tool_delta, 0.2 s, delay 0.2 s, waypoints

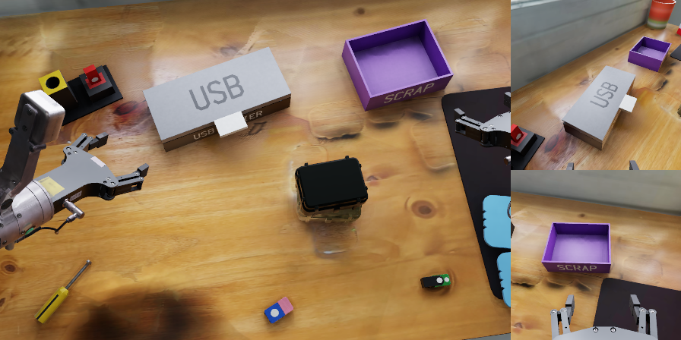R 321 696 356, -26 59 77, 94 0 33, 71. L -187 713 293, 52 56 64, 79 -3 -62, 71. Camera 812, 0 93 36, 100 0 0

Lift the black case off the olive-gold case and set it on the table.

L513555525482501514500
